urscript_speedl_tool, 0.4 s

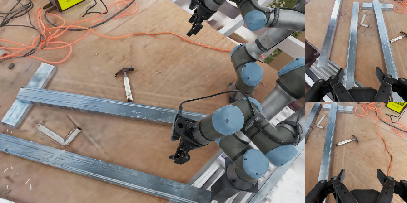R 180 869 933, -44 89 10, 17 -3 99, 88. L 75 868 317, -45 89 9, 19 0 98, 88. Camera 1287, 0 86 51, 100 0 0

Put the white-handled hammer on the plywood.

speedl(in_tool([0.086, -0.037, 0.072, -0.02, -0.13, 0.33]), a=5) # right
rq_move(0) # right
speedl(in_tool([0.000, 0.000, 0.000, 0.00, 0.00, 0.00]), a=5) # left
rq_move(0) # left
